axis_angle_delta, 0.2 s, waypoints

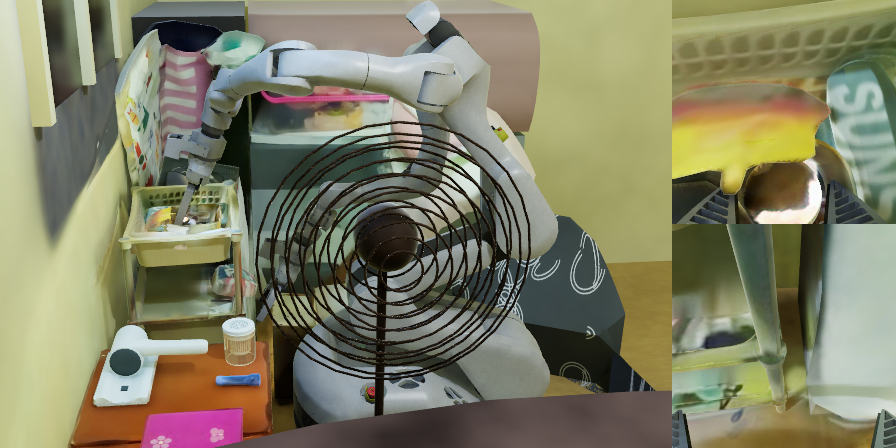R 437 -218 -297, 51 2 -86, 0 -100 -2, 119. L 626 -48 55, 37 -7 -93, -2 -100 7, 57. Base. Camera 309 1911 742, -4 -94 -34, -100 4 0

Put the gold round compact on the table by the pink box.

right position: 0.0 0.0 0.0
left position: -0.1 -0.1 -0.9; rotation: 0.16 0.98 -0.06 0.4; gripper: 5.8
base: 0.0 0.0 0.0
